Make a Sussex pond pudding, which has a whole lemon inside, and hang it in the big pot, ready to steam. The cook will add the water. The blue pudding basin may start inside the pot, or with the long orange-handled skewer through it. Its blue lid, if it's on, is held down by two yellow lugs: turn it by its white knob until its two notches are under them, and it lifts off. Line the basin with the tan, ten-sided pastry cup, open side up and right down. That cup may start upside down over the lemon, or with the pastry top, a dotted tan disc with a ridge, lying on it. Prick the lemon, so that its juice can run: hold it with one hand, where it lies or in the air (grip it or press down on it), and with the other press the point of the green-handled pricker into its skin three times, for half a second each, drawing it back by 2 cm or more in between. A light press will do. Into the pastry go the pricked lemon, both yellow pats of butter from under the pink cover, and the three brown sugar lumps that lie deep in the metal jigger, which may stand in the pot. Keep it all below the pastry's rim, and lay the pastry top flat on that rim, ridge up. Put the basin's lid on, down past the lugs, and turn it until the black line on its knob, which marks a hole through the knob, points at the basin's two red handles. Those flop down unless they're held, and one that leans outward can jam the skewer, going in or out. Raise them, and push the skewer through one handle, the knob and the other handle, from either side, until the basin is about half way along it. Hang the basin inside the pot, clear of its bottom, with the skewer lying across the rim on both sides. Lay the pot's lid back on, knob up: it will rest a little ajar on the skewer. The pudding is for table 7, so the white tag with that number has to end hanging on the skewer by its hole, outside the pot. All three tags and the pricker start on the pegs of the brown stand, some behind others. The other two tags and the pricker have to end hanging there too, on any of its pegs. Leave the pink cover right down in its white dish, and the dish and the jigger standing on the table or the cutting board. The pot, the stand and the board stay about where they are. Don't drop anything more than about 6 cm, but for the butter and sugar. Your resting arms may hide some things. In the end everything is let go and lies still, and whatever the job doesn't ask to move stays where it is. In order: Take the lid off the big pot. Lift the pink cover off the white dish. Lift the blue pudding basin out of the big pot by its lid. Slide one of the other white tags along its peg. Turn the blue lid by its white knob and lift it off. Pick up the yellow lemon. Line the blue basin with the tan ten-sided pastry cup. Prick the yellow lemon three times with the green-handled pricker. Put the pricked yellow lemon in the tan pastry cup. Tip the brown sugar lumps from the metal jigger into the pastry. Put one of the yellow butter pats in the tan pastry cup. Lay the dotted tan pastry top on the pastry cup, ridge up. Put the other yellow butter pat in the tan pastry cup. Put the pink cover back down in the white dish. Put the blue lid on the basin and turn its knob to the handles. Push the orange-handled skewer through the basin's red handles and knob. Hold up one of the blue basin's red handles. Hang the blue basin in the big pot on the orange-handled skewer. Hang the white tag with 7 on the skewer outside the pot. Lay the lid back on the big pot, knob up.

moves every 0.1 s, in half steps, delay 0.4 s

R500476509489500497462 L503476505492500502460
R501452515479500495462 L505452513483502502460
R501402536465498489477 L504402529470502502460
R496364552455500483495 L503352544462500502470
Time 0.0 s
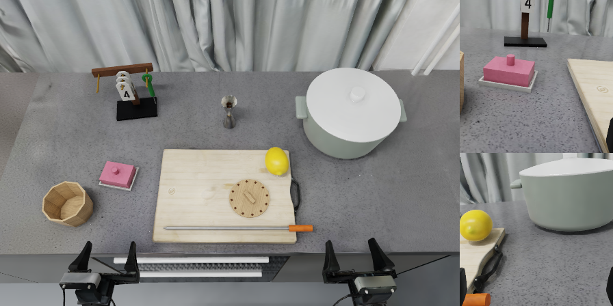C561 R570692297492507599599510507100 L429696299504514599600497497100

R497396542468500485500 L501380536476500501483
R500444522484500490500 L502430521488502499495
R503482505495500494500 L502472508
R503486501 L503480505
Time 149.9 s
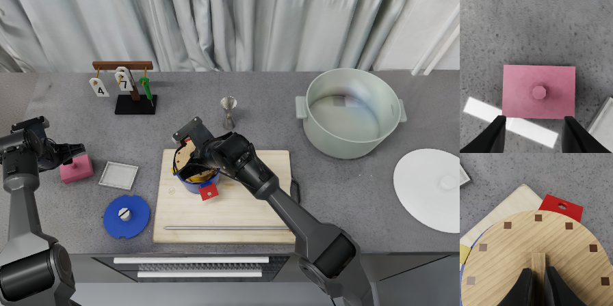C561 R479683349460582541572501569010 L389691352486592535594502534036

R500472491505498504500 L506504499
R498478492 L504502500
R497488495
hold
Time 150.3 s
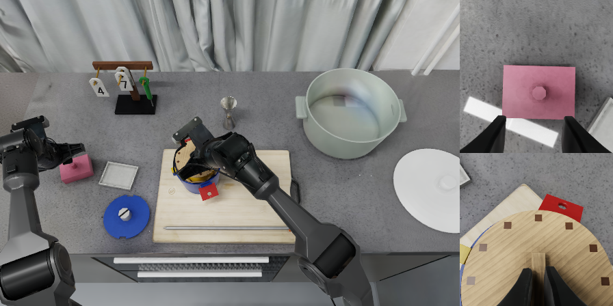C561 R479682349460582541572501569010 L389691352486593535594502534036

hold
hold
hold
hold
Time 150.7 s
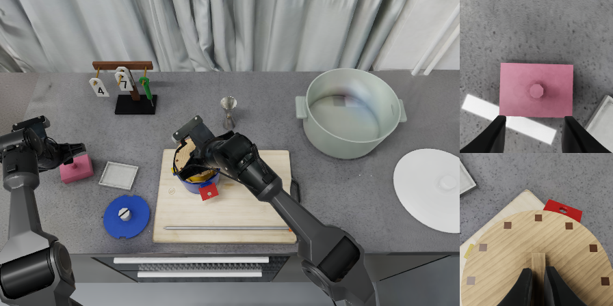C561 R479679348458580542572501570010 L390691352487593534594501534036

R500510500 L497518508
R501518502 L495538516
R500520500 L492556524
R500518500 L492568527
R500514500 L495564525
R498512501 L498554522
R498514501 L500542518
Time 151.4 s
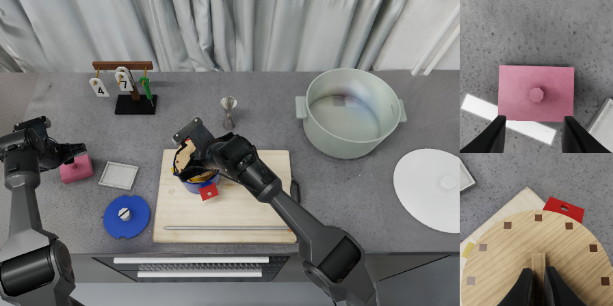C561 R479682348458581542571500570010 L389695353487593534594501534036

R500514500 L501532515
R500518500 L503520510
R498518501 L503510505
R498520501 L504504503
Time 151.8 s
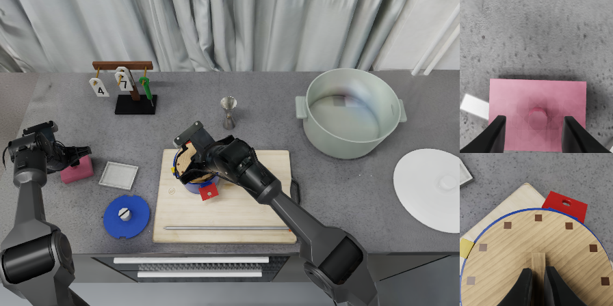C561 R479684348458581542571500570010 L387705357487593533594501534036

R498520501 L504502500
R500512500 L504502500
R500504500 L504502500
hold
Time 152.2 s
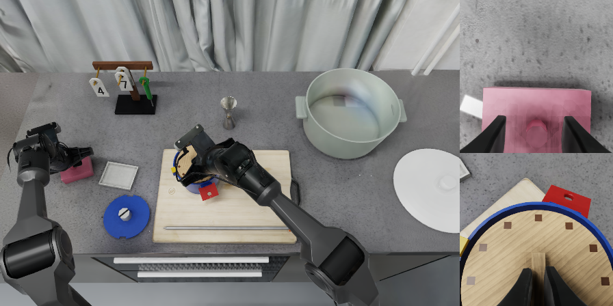C561 R479688348458581542571500570010 L387707358487593533594501534036

hold
hold
L500496500
L500496500
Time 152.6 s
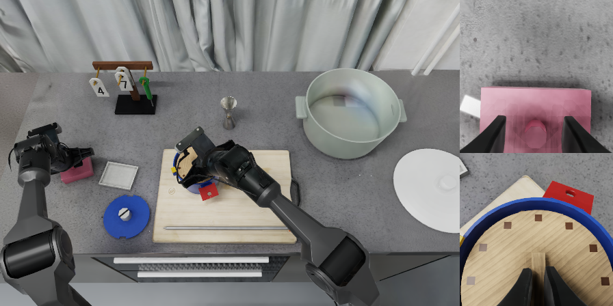C561 R479689348458580543571500570010 L388708358487593533594501534036

L500496500
L500496500
hold
hold
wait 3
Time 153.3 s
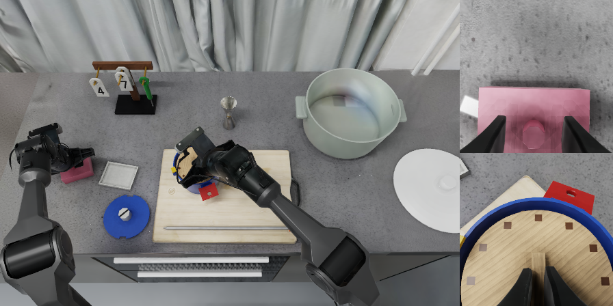C561 R479689348458580542571500570010 L388708358487593534594501534036

R500502500500500500519 L500500500502500499473
R500502500500500500519 L500500500500500500473
R500500500500500500511 L500500500500500500486
hold
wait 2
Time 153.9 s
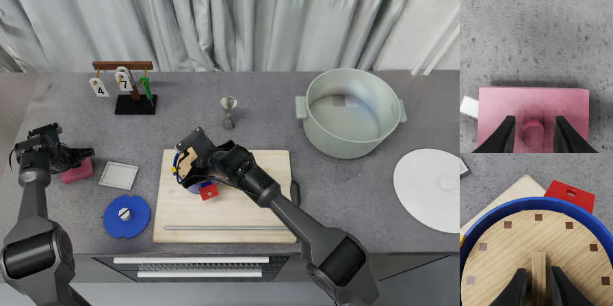C561 R479690348458580542571501570027 L388708358487593534594500534014

L498500501500500500505
R502476495503504501500
R505456488506506503500
R515450465514516509500 L510480497500506500500
R526454446520526512500 L520460494500510500500
R534480426529536516500 L556456486500528500500
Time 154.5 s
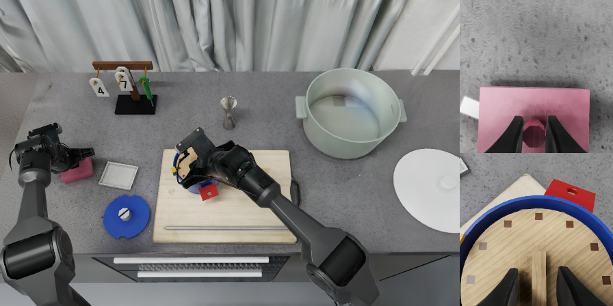C561 R479689348458580542571501570028 L388708358487593534594500534014

R536500422535540520500 L587456481501542502500
R525506449528530515500 L571474485500534500500
R520508460525524514500 L585496478497542499500
R525512462525524509500 L603508473496550500500
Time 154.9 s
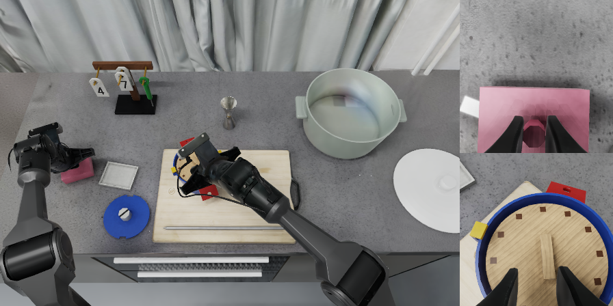C561 R482682340459575552578500563028 L390705357489593534595501530014

R525516471522524507500 L610512472496554500500
R519512481519518501500 L600508479498548501500
R518510500515512494500 L570506486500534500500
R523510513512512489500 L547506491499522498500
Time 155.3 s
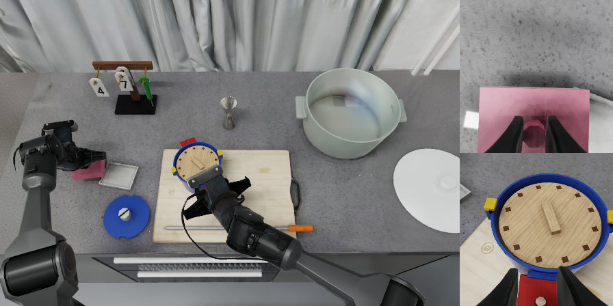C561 R486682328462562569588501548028 L402700355496593537600501509014

R521510518510510486500 L525508496499510498500
R522512520510508484500 L513508500
R521512518510508484500 L507508501
R521512518510508484500 L505506502
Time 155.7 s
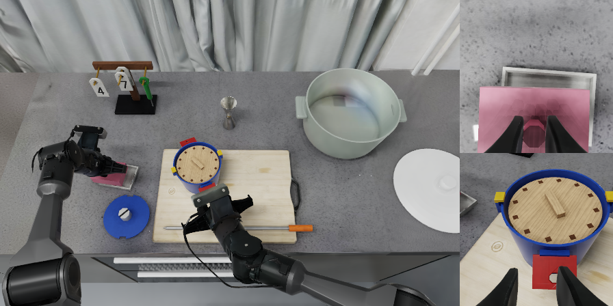C561 R486682322461554575590507542028 L418700351505593536598502481014

R517512516506506486500 L504506500
R510512511503504489500 L504506500
R505510506502502495500 L504506500
R503504505 L504506500
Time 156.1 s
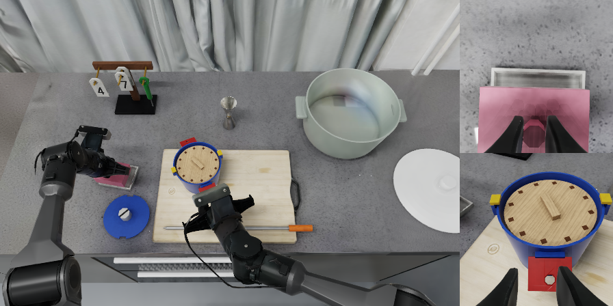C561 R487682323464553577591503541028 L419700350505593535598502480014

L503504501
hold
hold
hold
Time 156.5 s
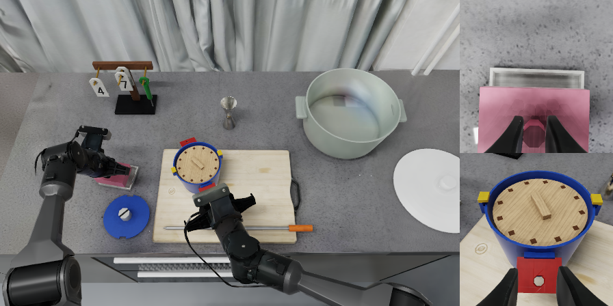C561 R488683324466553578592499540028 L419701350506593535598501480014

R498522510500502500534 L501508506499500498500
R497542520500502500534 L503512514498502496500
R495554525500502500520 L502518517
R494554528 L500516518496500497500
R494544523 L498514514
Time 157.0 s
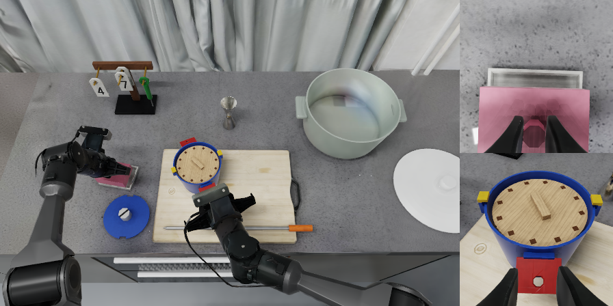C561 R488684325467553578592499540042 L419701350506593535598501480014

R497534520 L498512513
R500518513 L498512510
R505506509 L499516507
R507498505 L499512503
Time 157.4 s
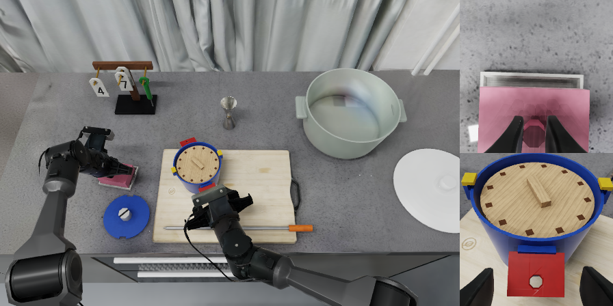C561 R487693328467554578592498540062 L420705352508594533598499479014

R508496507 L500508500
R510496506 L501506497
R510496506 L501506497
R507498505 L501506497
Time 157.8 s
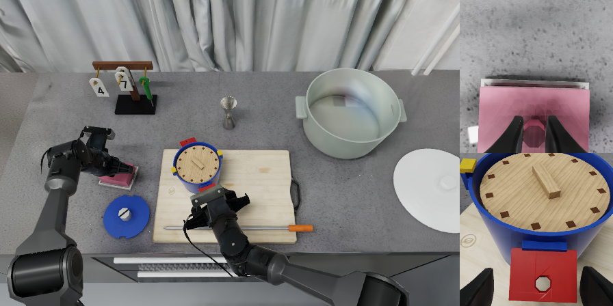C561 R486696329466553578591498541062 L420706354508594534598499480014

R505496502 L501506497
R503496501 L501506497
R503496501 L501506497
R503496501 L501506497
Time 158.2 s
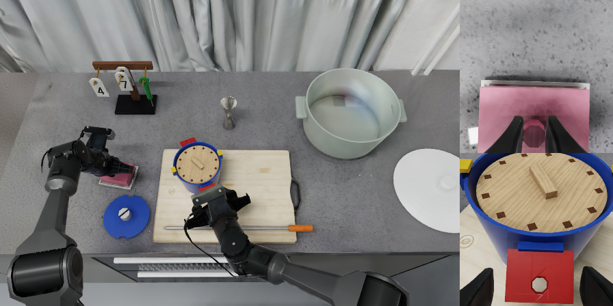C561 R486696330467554578592498540062 L420706354508594534598499480014

R503496501 L501506497
L501504497
L501504497
L501504497
L501504497
L501504497
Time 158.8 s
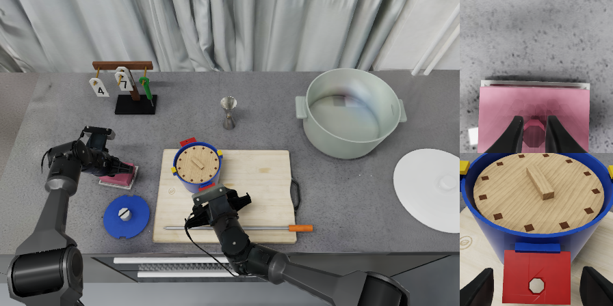C561 R487696330467553578592499540062 L420706354508594534598499480014

L501504497
L501504497
L501504497
hold
R500500500500500500475 L501504497500500500537
R500500500500500500475 L501502497500500500537
R500500500500500500487 L499496503502500499524
R500500500500500500493 L494492505503500501506
R500500500500500500493 L494492505
R500500500500500500493 L494492505
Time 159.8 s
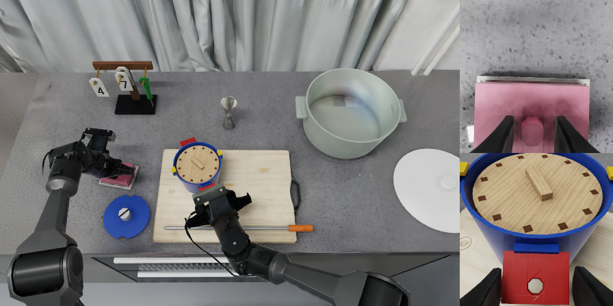C561 R487696330467553578592499539047 L420708353509594533598498480035

L496492505
L497470495504500500500
L502448486505498502500
R509500500500492500490 L510440454512494501500
R518502500500484500490 L517438425520490499500
R516502501500486500504 L527462387526486498500
R507502501500492500500 L533484370530482498500
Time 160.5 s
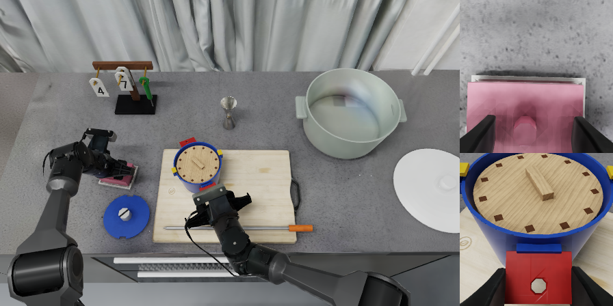C561 R487696330467553578592499539044 L420707352509594533598498480050

R501502502500498500490 L534496371532482497500
L531502382532482497500
R501500502500498500504 L523504407526484498500
L517504425522488500500
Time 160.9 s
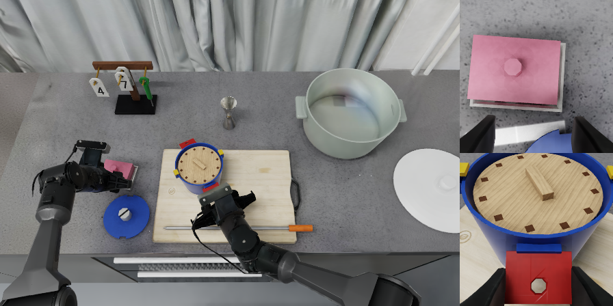C561 R489696330462553576589499545044 L423699338507590542599500485050

R501502502500500500490 L510504454516490501500
R498500501 L505504475512494501500
R498500501500500500504 L502504495507496501500
L498504505
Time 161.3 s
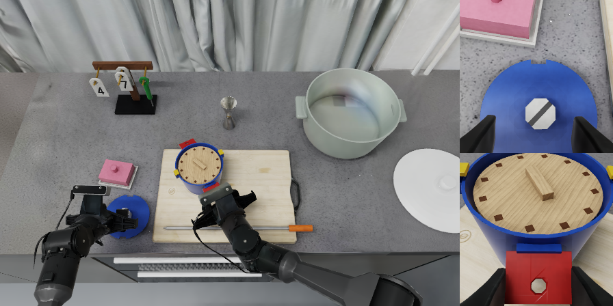C561 R489696330462553576589499546044 L428699317504582557600500494050

R498500501500500500490 L499504512
L498504513
R500500500500500500504 L498504513
L498504514
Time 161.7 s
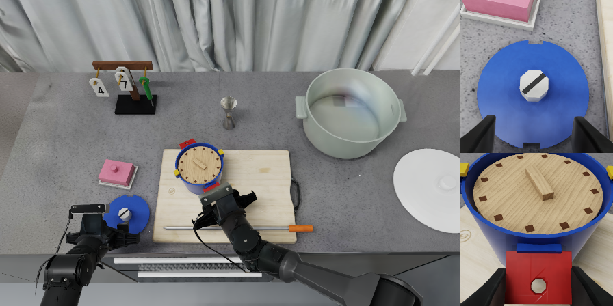C561 R489696330462553575589499546044 L429698310502579561600500498050

R498500501500500500490 L499506512
L499504507
R500500500500500500504 L499506503
L501504502
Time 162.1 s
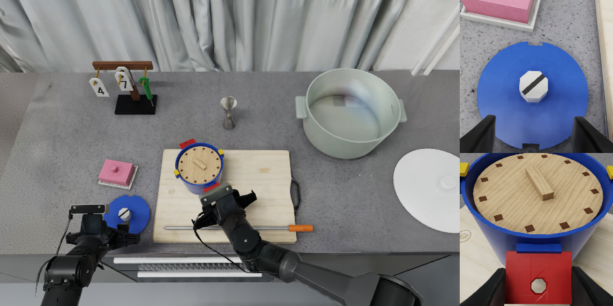C561 R489696330462553575589499546044 L429698311502578563600500498050

R500500500498500501490 L500502500
L500502500
R500500500500500500504
hold
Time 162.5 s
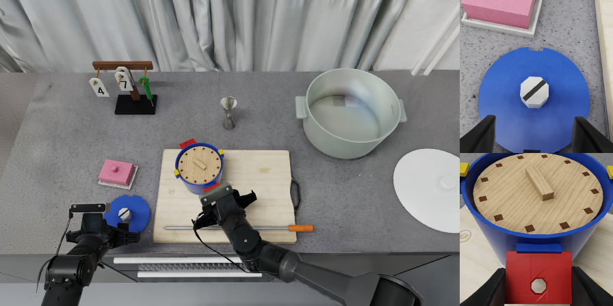C561 R489696330462553575589499546044 L429698312501578563600500498050

R500500500498500501490 L499516512
L500532525
R500500500500500500504 L499546537500502500500
L499550541
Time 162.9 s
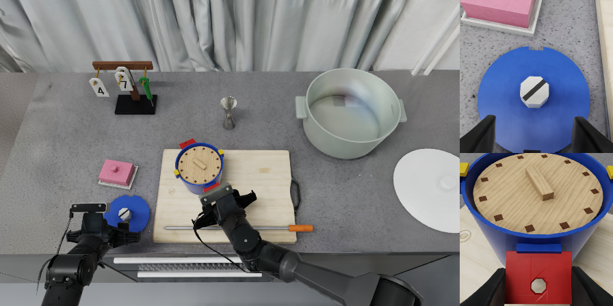C561 R489696330462553575589499546044 L429698312501578563600500498050

R500500500500500500490 L500546538
L500538534
R500500500500500500504 L499526528
L499520523
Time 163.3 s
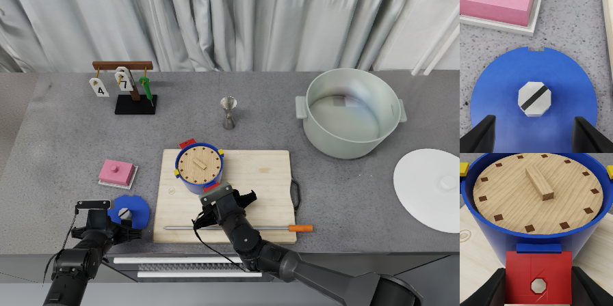C561 R489696330462554575589499546044 L429704316501579562600501497050

R500500500500500500490 L500510513
L498502505
R500500500500500500504 L498496501
L499496498
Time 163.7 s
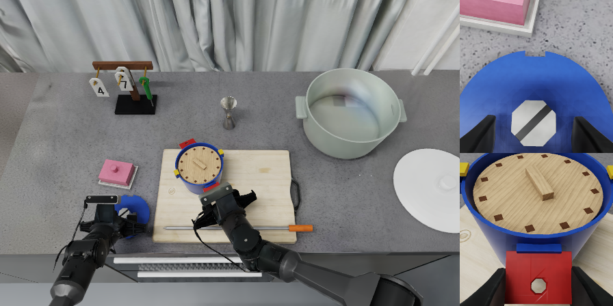C561 R489696330462554575589499546044 L430713322502579561600501496050

R500500500500500500490 L499496498
L499496498
R500500500500500500504 L498494501
L498494501
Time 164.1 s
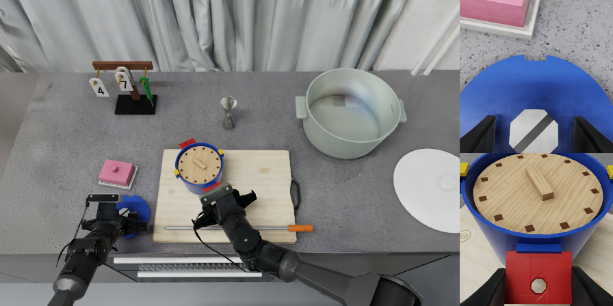C561 R489696330462554575589499546044 L430713322502579561600501496050

R500500500500500500490 L500494500
L500494500
R500500500500500500504 L500496500
hold
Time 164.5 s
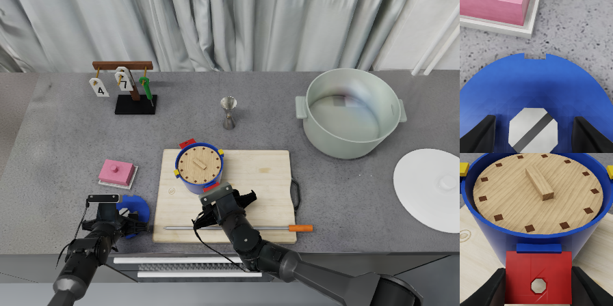C561 R489696330462554575589499546044 L430714322502579561600500496050

R500500500500500500490
hold
R500500500500500500504 L500500500500502500473
L500500500500502500473
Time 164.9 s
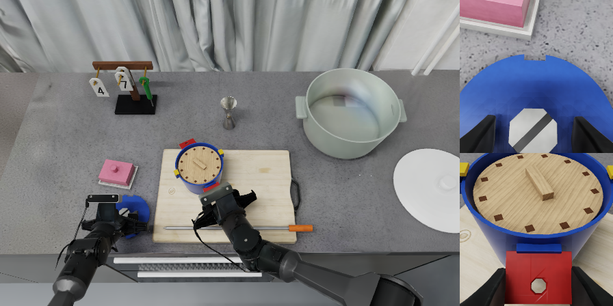C561 R489696330462554575589499546044 L430713322502579562600500496050

R500500500500500500490 L500500500500502500485
L500500500500500500495
R500500500500500500504 L500500500500500500495
L500500500500500500495
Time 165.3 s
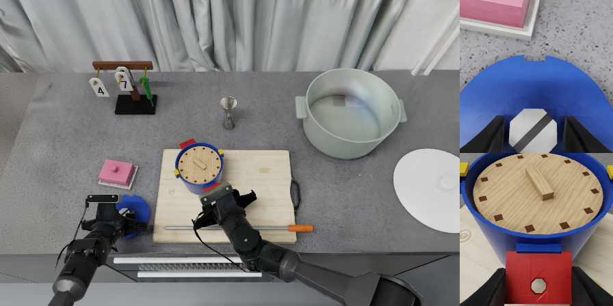C561 R489696330462554575589499546044 L430713322502579562600500496033

R500500500500500500490 L500500500500500500505
hold
R500500500500500500504 L505476504500502500500
L508452507498506501500
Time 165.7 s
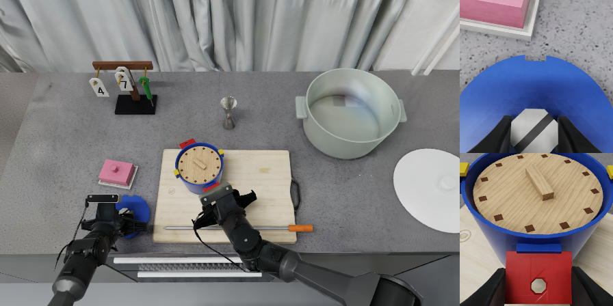C561 R489696330462554575589499546044 L430713322502579562600500496028

R500500500500500500490 L521416518498514501500
L533388528498520501500
R500500500500500500504 L550372539496532502500
L566368544496540502500
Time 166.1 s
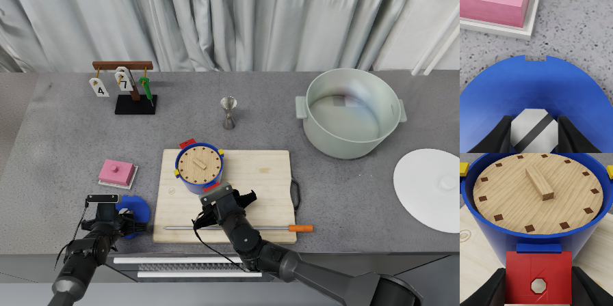C561 R489696330462554575589499546044 L430712322503579561600500495028

R500500500500500500490 L584378549496550502500
L594388550496554502500
R500500500500500500504 L607398554501562502500
L616404557504566500500
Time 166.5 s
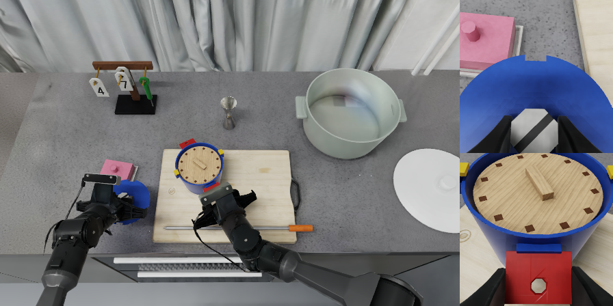C561 R489696330462554575589499546044 L436691329510579560598501481028

R500500500500500500490 L624422557511568499500
L631436556514568497500
R500500500500500500504 L631470540512568496500
L628496525506568495500
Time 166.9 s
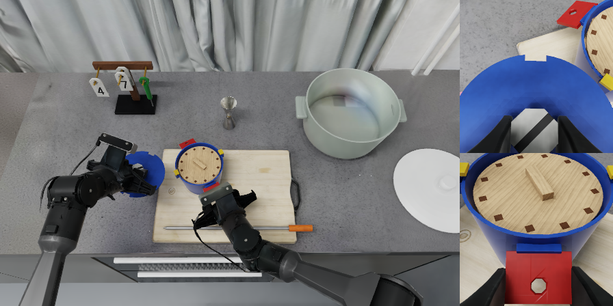C561 R489696330462554575589499546044 L450674340527580554588504452028

R500500500500500500490 L609522502499558494500
L593534483493550495500
R500500500500500500504 L568526474493536495500
L550514471492526493500
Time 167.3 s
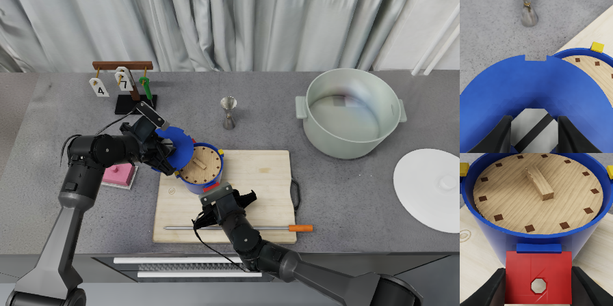C561 R489696330462554575589499546044 L469671351544578545565507424028

R500500500500500500490 L535498473495516491500
L526490473495510491500
R500500500500500500504 L523486475498508492500
L521486475498506492500
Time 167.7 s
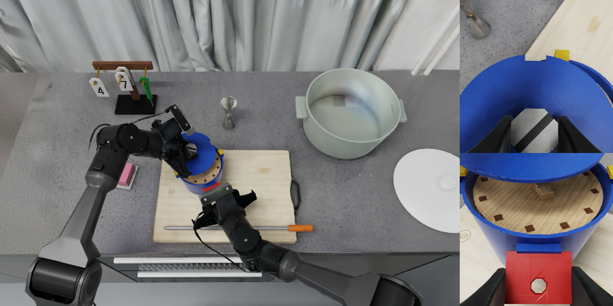C561 R489696330462554575589499546044 L478681351551580531548504412028

R500500500500500500490 L522484477498506492500
L520480478498506492500
R500500500500500500504 L520478478499506489500
L518476479499506489500
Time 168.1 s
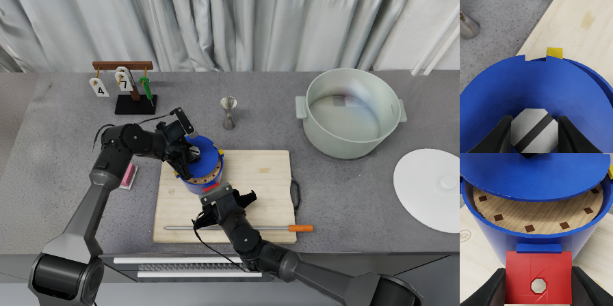C561 R489696330462554575589499546044 L479683350551581529546503411028

R500500500500500500490 L518476479500506491500
L518476479500504491500
R500500500500500500504 L515478481498504492500
L511482483499504494500
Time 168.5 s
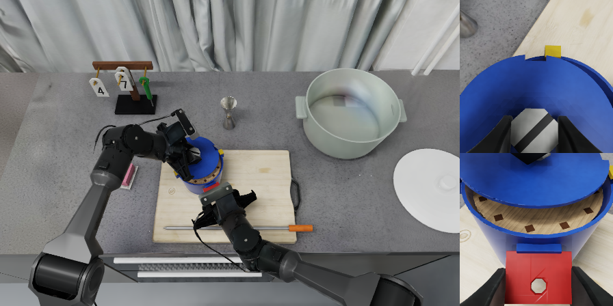C561 R489696330462554575589499546044 L479683350551581529546503411028

R500500500500500500490 L507486487
L503492494
R500500500500500500504 L501498497
hold
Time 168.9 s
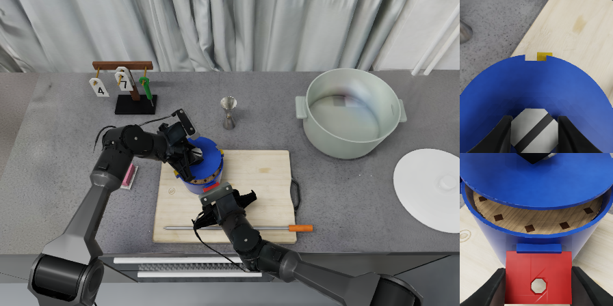C561 R489696330462554575589499546044 L481682349554579528545501411028

R500500500500500500490
hold
R500500500500500500504 L503510501500498500500
L503522501
